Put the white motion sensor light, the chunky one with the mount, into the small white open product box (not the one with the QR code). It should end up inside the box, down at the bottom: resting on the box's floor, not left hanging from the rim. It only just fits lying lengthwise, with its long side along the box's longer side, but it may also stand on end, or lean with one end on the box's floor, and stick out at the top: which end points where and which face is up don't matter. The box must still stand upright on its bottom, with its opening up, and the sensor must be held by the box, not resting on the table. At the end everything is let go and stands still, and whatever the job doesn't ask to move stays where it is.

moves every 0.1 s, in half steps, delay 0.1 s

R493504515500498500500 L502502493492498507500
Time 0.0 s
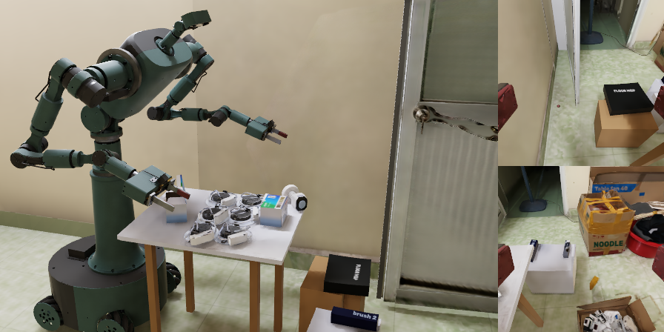C520 R452663602587536466464500407086e320643653 L539673793588535468465500406086e406657839

R483512530499494503500 L501502485482494515500
R471518560500490504487e457452510 L503504467466488530500
R462522582500486506487e447432519 L503506456453484541500
R455528598499482509484 L507506449448480545500
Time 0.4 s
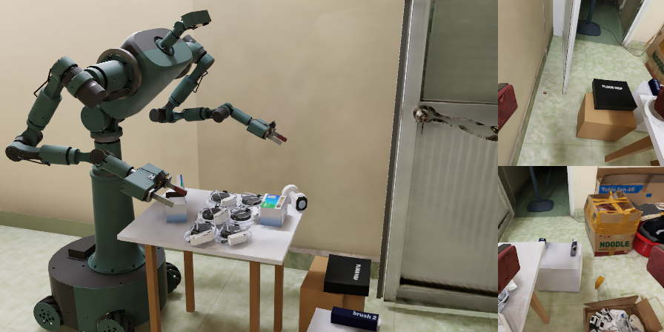C520 R448664611589535471469500405077e315636657 L539675788583544466474478406086e411660834

R454530600500482506488 L507508449448478549500
R453530603502482506485 L506508447449474551500
R451530604503482508488e475418548 L508510446450472550500
R451528604501482508484 L507510444453468552500
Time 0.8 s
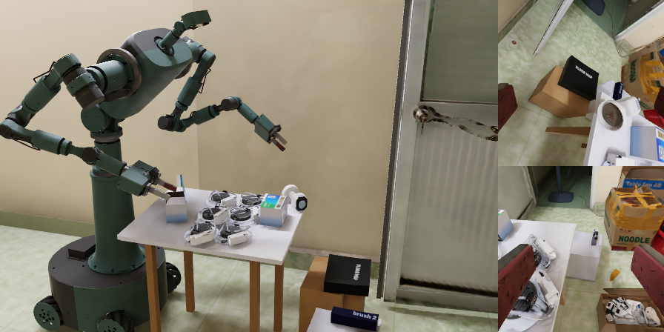C520 R440668633591538483483499402057e308620667 L540678778571559461506440420086e422665817

R454528600500482506488 L506510447457468552500
R452528605500482506485 L507512444460466553500
R451528604500482506488 L506514442463462554500
R451528604503482508484e523432568 L506512442467460555500
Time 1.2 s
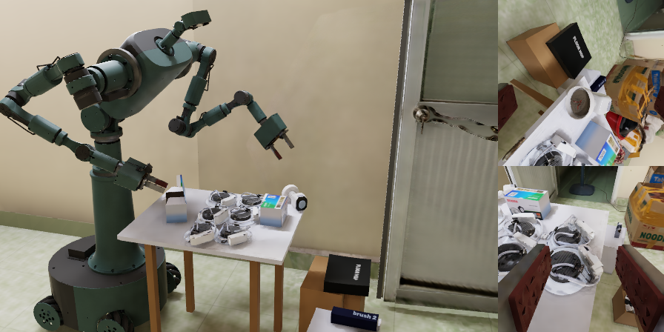C520 R431673655591541496496498400037e306605678 L541682768555572457552431450086e436663795

R452528605503482508488e532436574 L507512444469460554500
R450530608498480507484 L507514444473456553500
R451528604500482506488 L504516443475456554500
R453526598503482508489 L504516443478456555500
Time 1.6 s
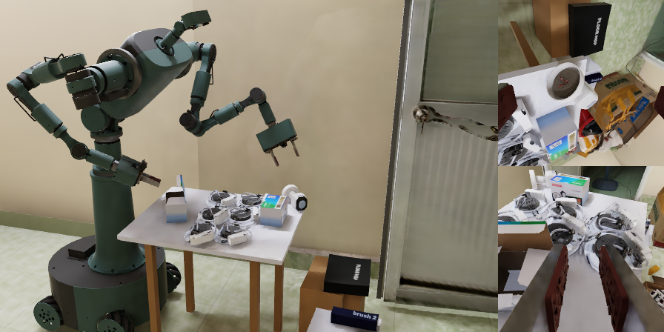C520 R422678677589544508510498401017e311592690 L541686757537582456588454487086e448654777

R454524596503482508492e533462543 L504516443482454556500
R464518571502488506491e539468547 L505516445488454554500
R474516546501494504494 L507514449490456548500
R484510521 L504508460494470534500e540486498
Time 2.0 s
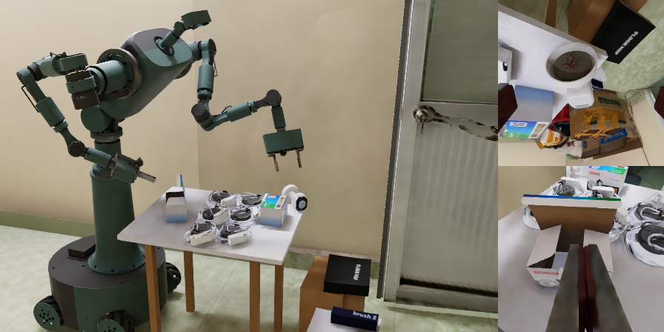C520 R416682694587547518520499402000e317586697 L542692747517588456597494525086e459646767

R490506508 L502504471496482523500e528502513
R492504503e520492518 L500504489498492511500
R492504503e518492519 L500498494
R494504502 L500498496
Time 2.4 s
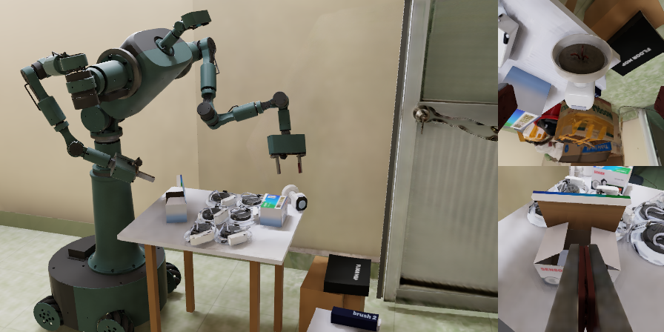C520 R415682696587547518521499402000e319585699 L542693742509589456592509537086e464644767

R492504501 L500498496
R494502502 L498498494
L498498494
hold
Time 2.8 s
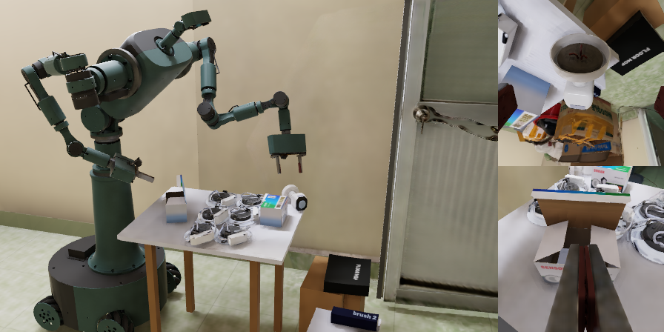C520 R414682696586547518521499402000e320585700 L543693743510589456592509537086e464644767

hold
hold
R511506502 L499510496
R524512506 L499520492
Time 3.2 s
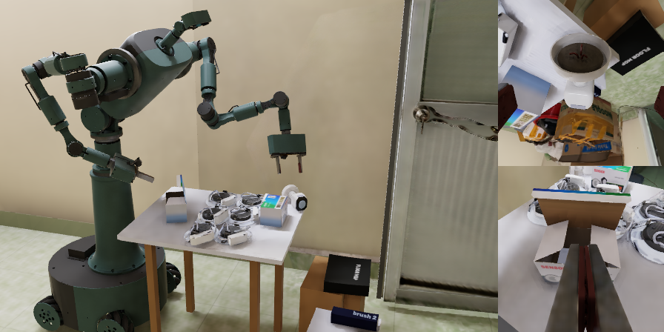C520 R414683696586547519522499402000e320586700 L543693742510589456592509537086e464644768

R545522511500498500500 L499538485
R564532517e526556518 L497554482e491528527
R573534518498496501500e533562520 L497554480500502500500e493530533
R572532520 L499550481
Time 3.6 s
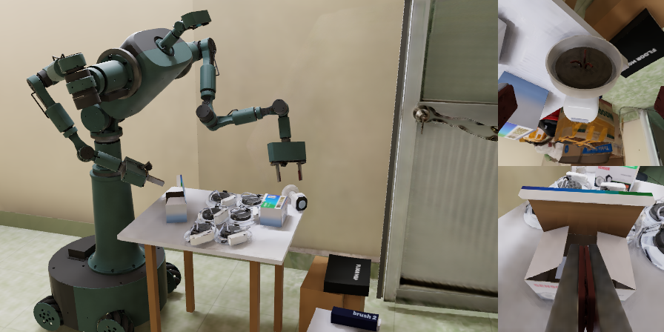C520 R425688699586548520523500403000e323594702 L542701739509589455592509537086e463647770

R563522515 L502544482
R555512510 L504536482
R543500506 L503530484
R534492506 L503526486e503514520
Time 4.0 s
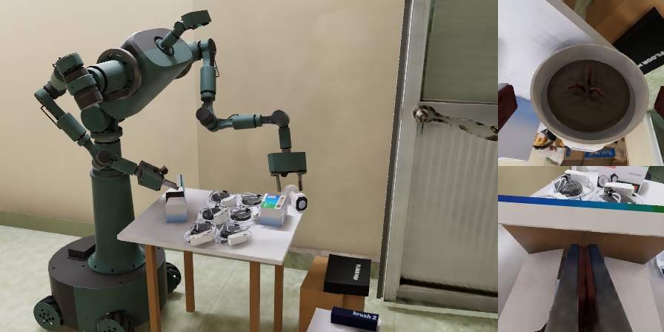C520 R437692702585548520523499403000e327604702 L543710735509589455593509536086e463649773

R531490503 L503518490e504514522
R529490502e499520492 L499512498
R529494504 L500504500
R529500504
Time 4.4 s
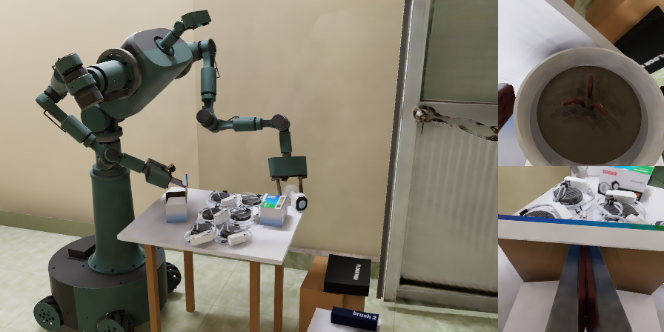C520 R443690703585548520523500403000e328608702 L543714733509589455593509536086e464651776

R529506502
R527510503 Le501510515
R525514504 Le500512517
R523518504 L499502503
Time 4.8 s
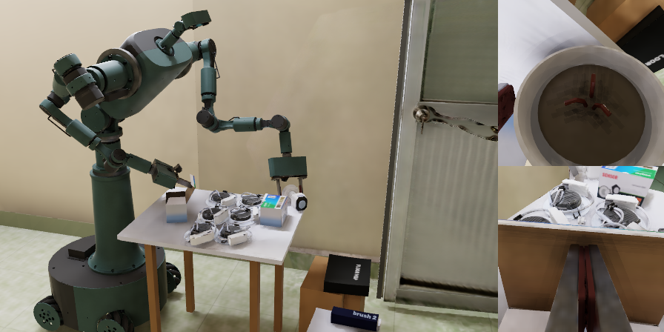C520 R449692703585548521524499403000e331613702 L543714733509589455593509536086e464652777

R520520503
R520522501
R513518501
R509514501
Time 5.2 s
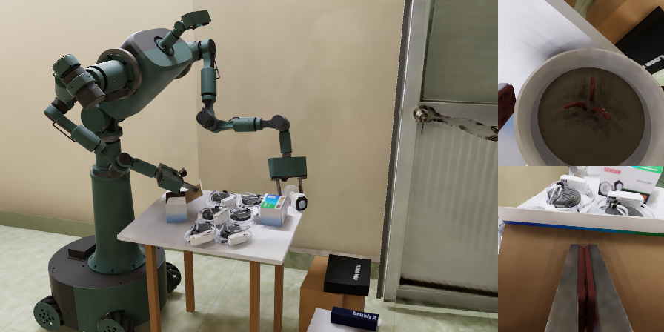C520 R453696704585548521524499403000e333618701 L543714733509589455593509536086e464652778

R493504498 Le502510516
R479496495 Le502510516
R455492493501498502500
R438490493500498504500
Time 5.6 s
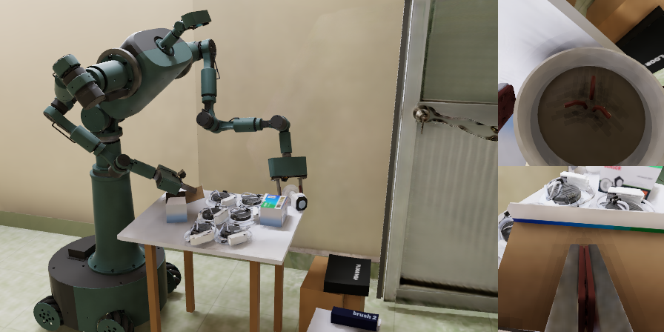C520 R450696704585548521524500403000e332617701 L543714733509589455593509536086e464653779

R431494492498498507500
R429498492499500509500
R446500492498500507500
R464500496500500506500e479478491
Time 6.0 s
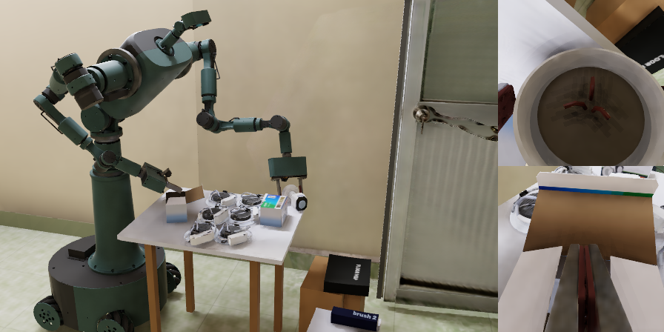C520 R437695702582553521525500403000e326608700 L543714733509589455593509536086e464653779

R484500497e488494492 Le500508513
R494500500 Le500508513
hold
hold
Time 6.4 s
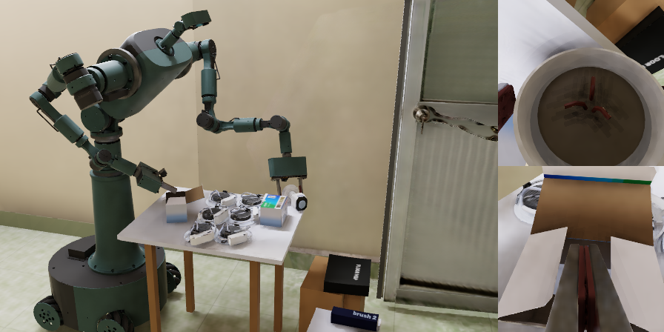C520 R433696702581554521525500403000e324606699 L543714733509589455593509536086e465654781

hold
hold
R507510502 L500500500500500500491
R511520502499498498500 L500502500500500500491
R516530503 L500500500500500500477
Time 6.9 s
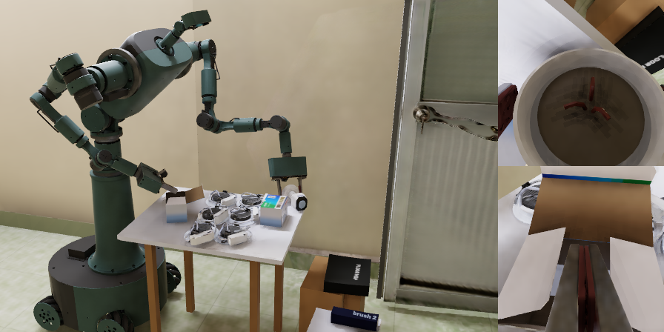C520 R434697701581554521525500403000e324607699 L543714733509589455593509536081e465654781

R518538502 L500500500500500500480
R515536501 L500500500500500500460
R511532502 L500500500500500500460
R507524502498500501514 L500488500500500500460e501504508
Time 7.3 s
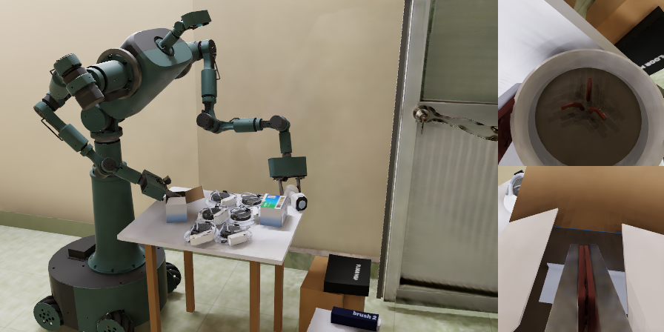C520 R437704702582554522526500403000e327614698 L543714733509589455593509536067e465654781

R504514500500500500508 L500476500500500500460e503504508
R500502500500500500507 L500460500
R498492501 L500450500
R496486501500500500513 L497440499
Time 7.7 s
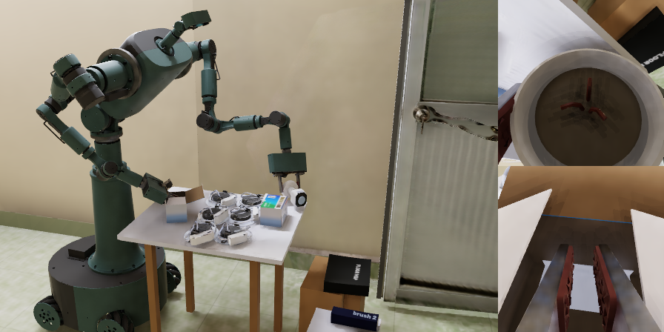C520 R438706702581554521526499403013e328616698 L543708734508589456593509536067e465654781

R496482501499500498510 L497434497
R493484505500500500518 L496428495
R495486508500500500514 L494428496
R497490510500500500520 L497444497
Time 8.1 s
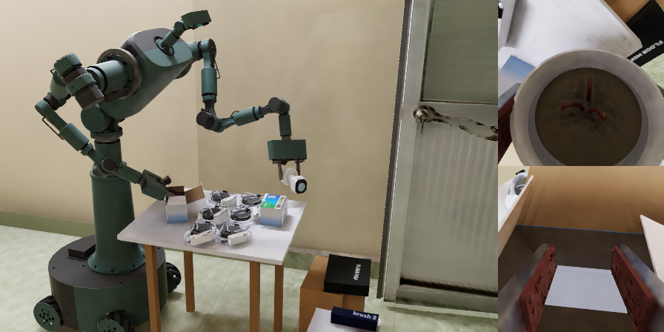C520 R437703703582554521526499403035e327613699 L542694733508589455593509536067e466652778

R498494511500500500516 L499458496
R497498510500500500521 L499478498
R498500507500500500516 L500494500e504506511
R501500497503502501521 Le503510514
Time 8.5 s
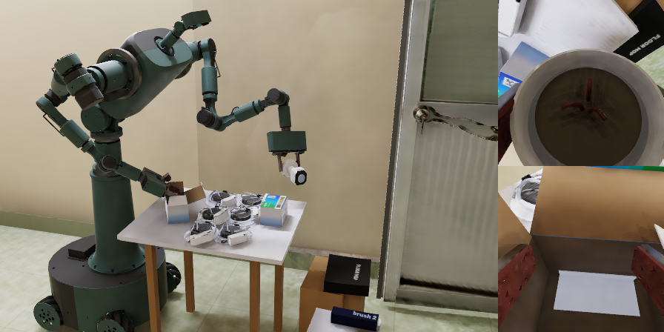C520 R437701705582553521527497404060e328610701 L541687732509589455593509536067e468650776

R502500493503502501521
R502496493503502501525
R500492494503502501525
R498478494501502502524
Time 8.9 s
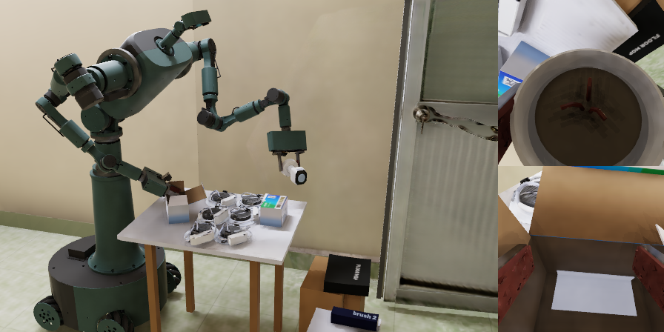C520 R438700704582553521526498404062e327610700 L541687732509589455593509536067e468651777

R497464497503502501522
R495470508500498500509
R496474512 Le502508512
R495486521 Le503508514
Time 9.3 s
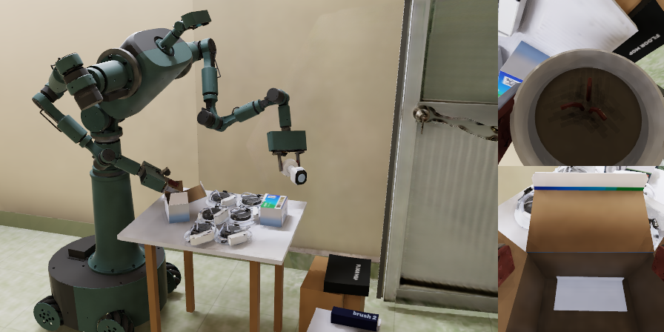C520 R436695704582554521526499403086e326606701 L541687732509589455593509536067e468651777

R493494526
R493498526
R493498526
R486490514502498499500
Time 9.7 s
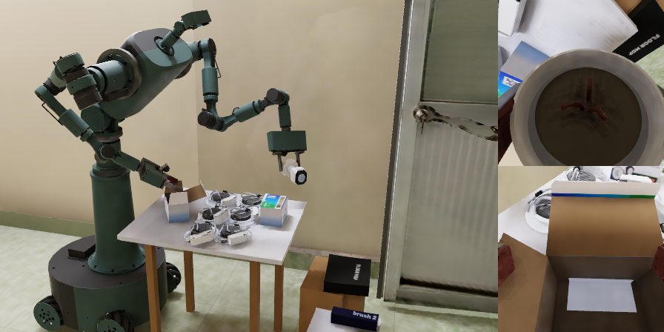C520 R435693709582554521526498403086e327601703 L541687732509589455593509536067e469651778

R480480499501496497500
R462466478502488493500
R448452464504482492500
R443456444504474488500
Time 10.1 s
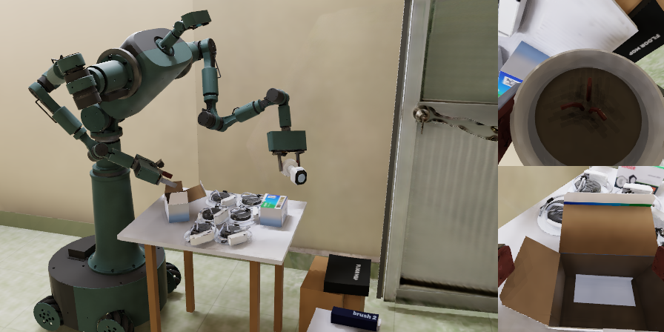C520 R429687707582550527531500405086e321599698 L541687732509589455593509536067e469651778

R445462431505470485500
R446472411506468483500
R449478402510468481500
R450480395510468481500
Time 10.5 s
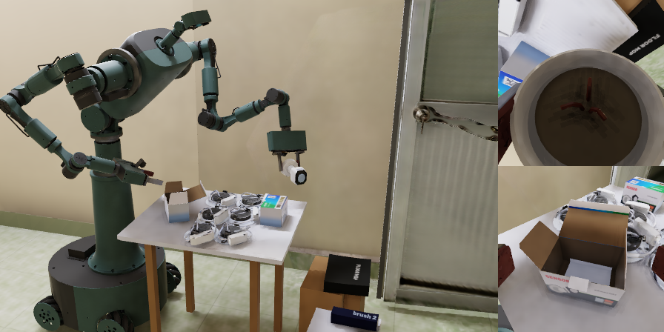C520 R417680692579539547551501414086e305606674 L541687732509589455593509536067e469651778

R450480399512466481500e472550348
R462484416509474484500e487538379
R471488438504482488500
R484494470502490495500
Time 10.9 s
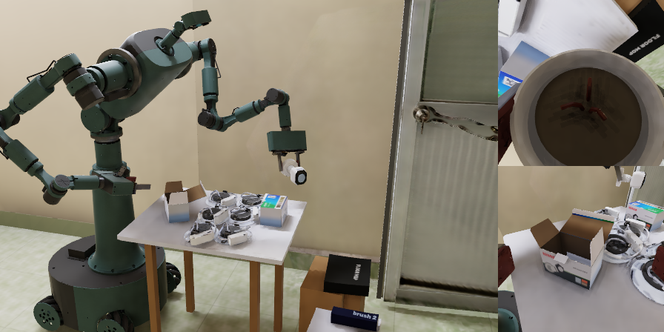C520 R408676673572525565567499426086e300616649 L541687732509589455593509536067e469651778

R497500491
hold
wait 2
L488494496497508492490
L476490492493518488490
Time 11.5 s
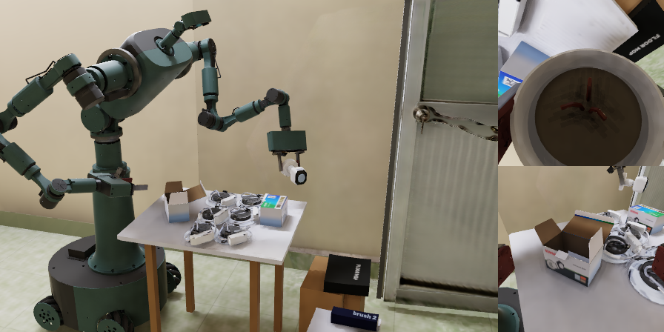C520 R407675670570524567569499428086e300617645 L541686732509589455593508535067e468652779

L454484485487534477490
L437474479483548466490
L423474477484552461490
L419472477484554457490
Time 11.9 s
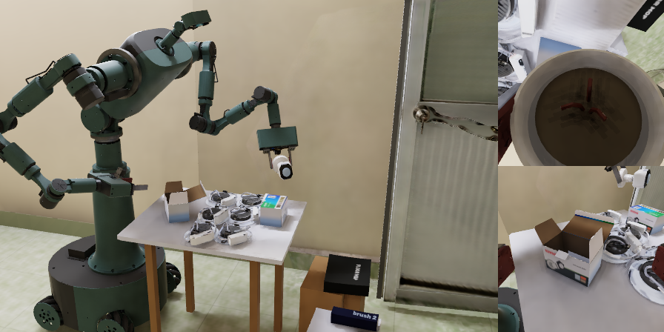C520 R407675670570524567569499428086e300617645 L531681728513581443599490507067e459658784

L419472477485552452490
L420474479486550450490
L418476479488548449490
L418474479487546447490
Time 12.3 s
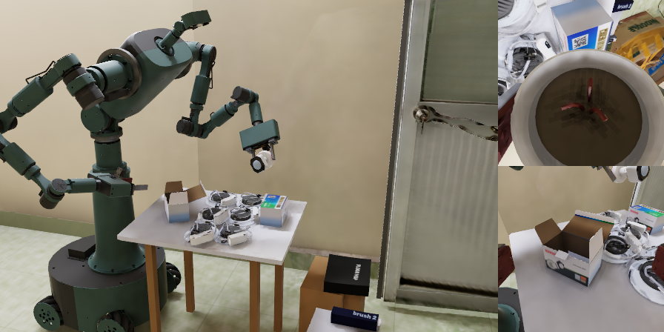C520 R407675670570524567569499428086e300617645 L514674723515569429584453473067e446665797

L418476479488544445490
L417478482490542444490e441510571
L417480482491540441490e443504570
L417480482493536441490
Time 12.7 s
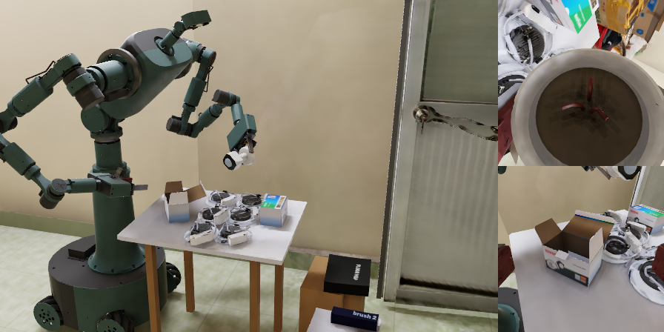C520 R407675670570524567569499428086e300617645 L497668718516555418543421456067e434668813

L415484483494534438490
L417484482494534438490
L415488483496532437490
L415490484497530433490e445480552
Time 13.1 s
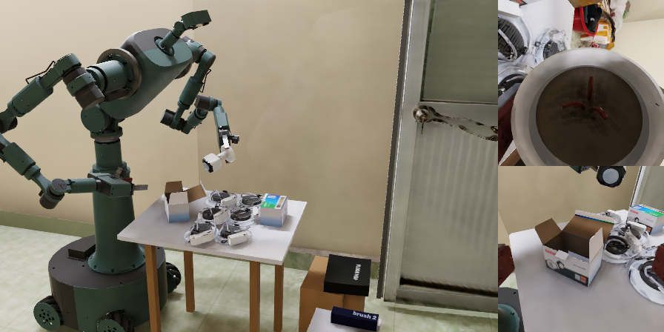C520 R407675670570524567569499428086e300617645 L479664714517543411490411455067e425666828

L412494486497528433490e436476547
L413494485497526435490
L413500485498524432490
L413504485500522432490e428464525
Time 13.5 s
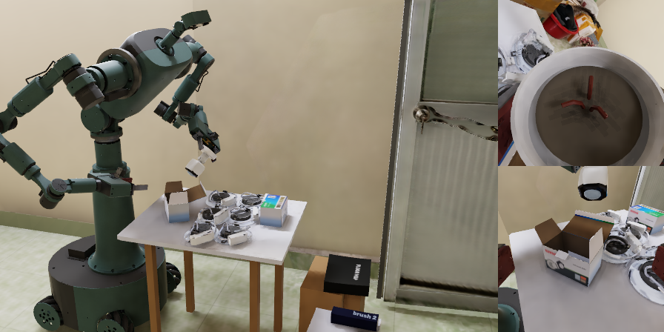C520 R407675670570524567569499428086e300617645 L461663710517532407439430464067e415662839

L412508486500520432490e416458516
L414510487501518434490
L417512488502518435490
L421514489502516437490
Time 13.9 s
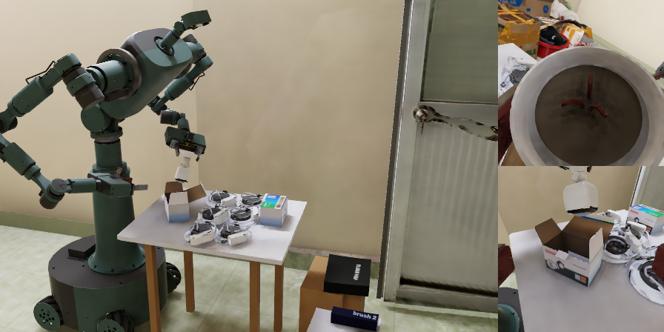C520 R407675670570524567569499428086e300617645 L443664707517523404407472477067e402655844

L443512491502510452490e463474505
L462508495502506470490
L482504498501502487490
L496500500
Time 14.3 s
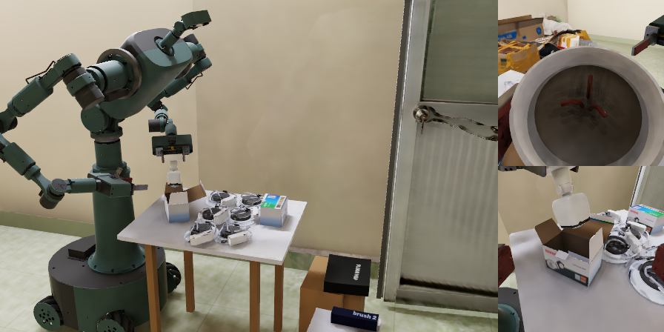C520 R407675670570524567569499428086e300617645 L432667706516520403401502484067e397651845

hold
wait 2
L503508497503502501490
L507516495
L510532492509500501490
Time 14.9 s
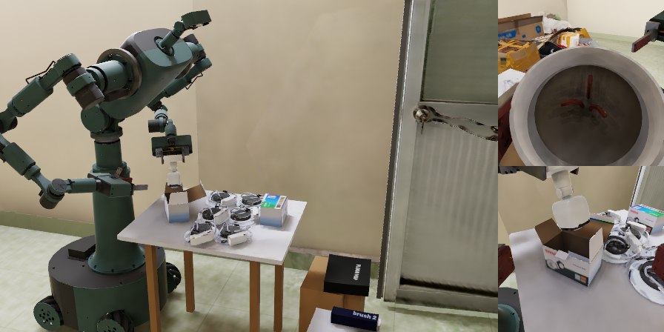C520 R407675670570524567569499428086e300617645 L432668705516521404401502484067e397651844

L508548488513500501490
L508558486516500503490
L505562490518500502490
L505560490518500502490
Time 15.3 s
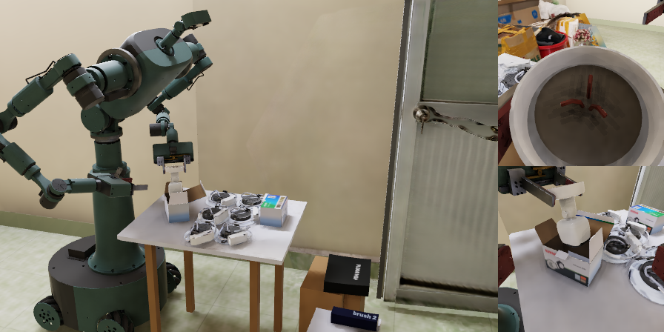C520 R407675670570524567569499428086e300617645 L433678703515531406401502485067e399654841

L504562488518500504490
L504552488516500503490e485498465
L503542490513500501490e479494467
L500532496508498504490
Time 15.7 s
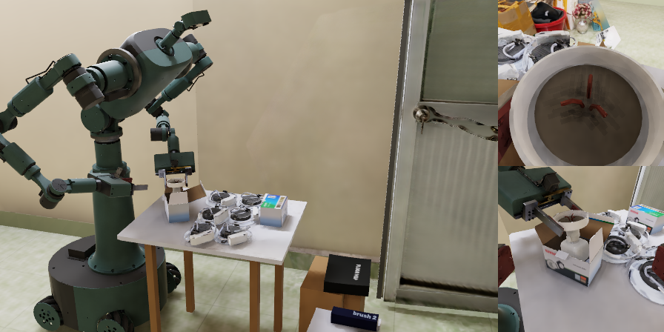C520 R407675670570524567569499428086e300617645 L434691701515543411401503485067e399655835

L501524497
L502514499
L502508499
L500504500e488494492
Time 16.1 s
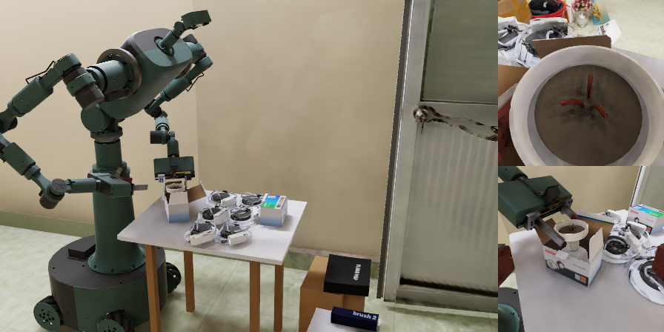C520 R407675670570524567569499428086e300617645 L434695701514545412401502485067e397654833

Le488494492
hold
hold
hold
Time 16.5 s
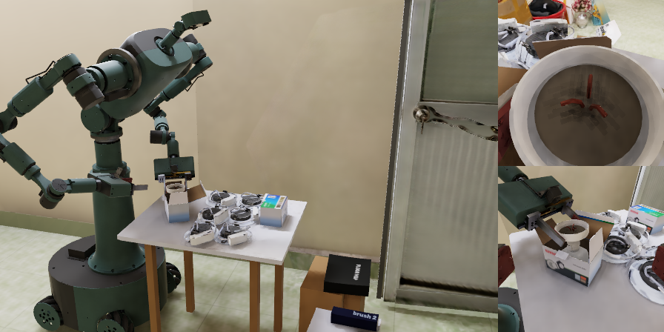C520 R407675670570524567569499428086e300617645 L434695701514545412401503485067e396654832

L500500500503500501514
hold
L500500500500500500496
L500500500500500500486
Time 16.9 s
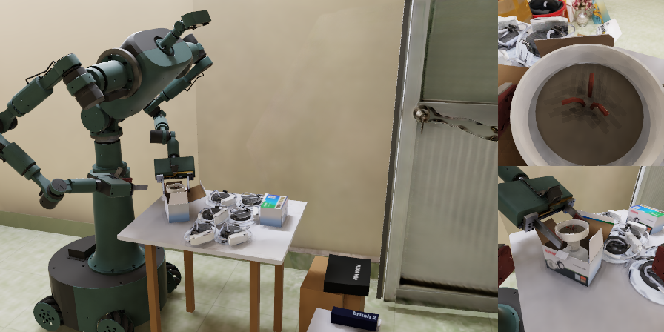C520 R407675670570524567569499428086e300617645 L434695701514546412401502485077e396654832

L500500500500500500494
hold
hold
hold
L502500499500500500509
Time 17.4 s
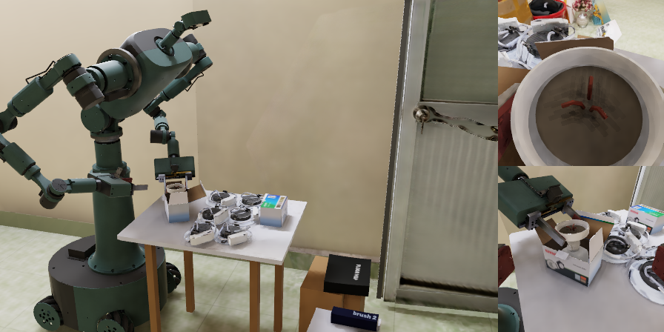C520 R407675670570524567569499428086e300617645 L434695701514545412401502485068e396654832

L500500500500500500509
hold
hold
hold
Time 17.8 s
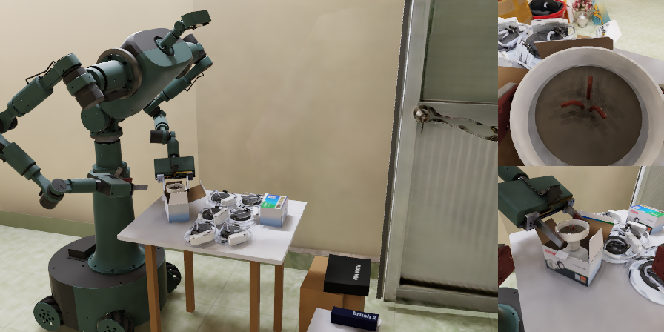C520 R407675670570524567569499428086e300617645 L434695701514545412401502485077e396654832

hold
L500492504498500501507
L499484509497500499507
L496468525493500498500
L492454537489500498500
L487444556480500497500
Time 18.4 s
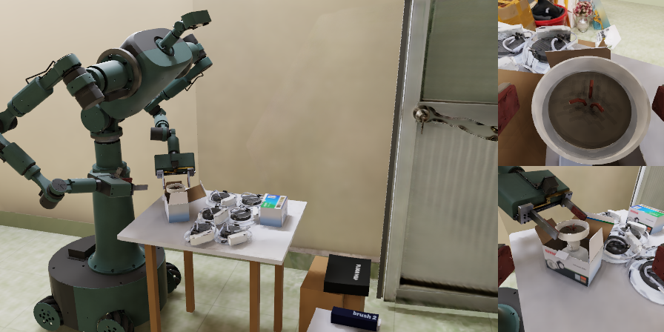C520 R407675670570524567569499428086e300617645 L434690704515542410401502484083e396652837

L484438572473500495500
L486452565477502496500
L488464549482502498500
L492484524491500499500
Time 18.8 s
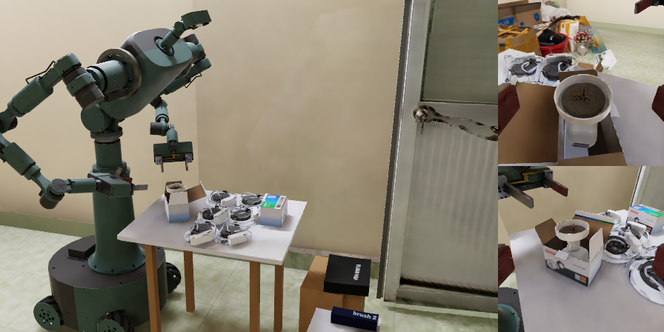C520 R407675670570524567569499428086e300617645 L431678716515525404401502485083e395646852

L496498508
hold
hold
hold
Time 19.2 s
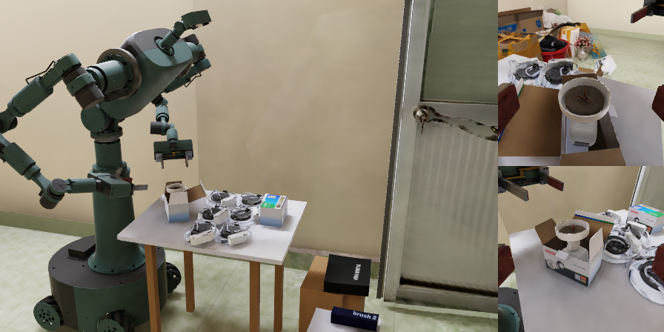C520 R407675670570524567569499428086e300617645 L431677719516523404401502484083e395645856

hold
hold
hold
hold
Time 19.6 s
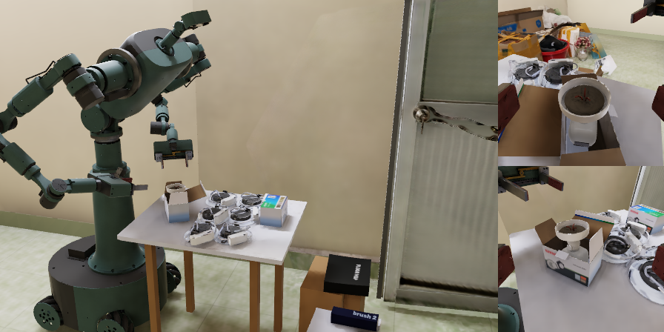C520 R407675670570524567569499428086e300617645 L431677719516522404401502484083e395645856

hold
hold
hold
hold
